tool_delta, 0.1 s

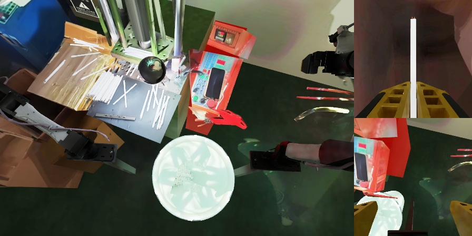R 486 537 391, 2 88 47, 100 1 -6, 94. L -875 993 459, -37 90 22, 51 0 86, 6. Camera 838, 0 93 36, 100 0 0

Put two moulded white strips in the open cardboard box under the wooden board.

R500500500 L482498560500502500494
